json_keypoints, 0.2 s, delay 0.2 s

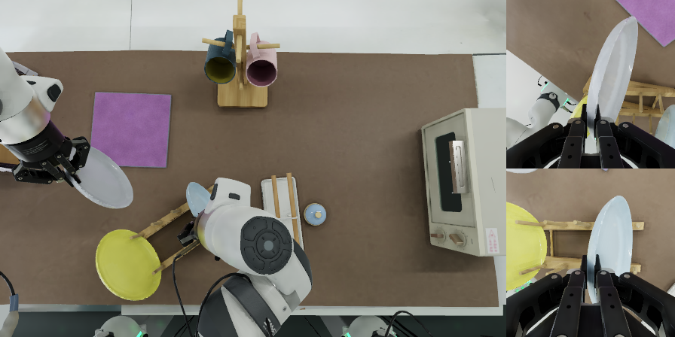R 405 104 211, 5 42 -91, 55 -77 -33, 10. L 493 347 295, -45 5 -89, 53 -79 -31, 10. Camera 450 -19 875, 11 -1 -99, 0 -100 1
{"right": {"points": [399.2, 53.7, 319.5, 396.8, 115.7, 215.7, 413.0, 92.7, 205.8]}, "left": {"points": [546.7, 341.3, 402.3, 501.1, 335.2, 290.5, 485.1, 358.7, 299.8]}}

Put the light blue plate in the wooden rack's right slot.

{"right": {"points": [396.5, 66.0, 295.5, 399.3, 119.5, 187.6, 410.8, 103.8, 182.0]}, "left": {"points": [546.8, 341.4, 402.4, 498.5, 339.2, 292.1, 487.8, 355.0, 298.3]}}
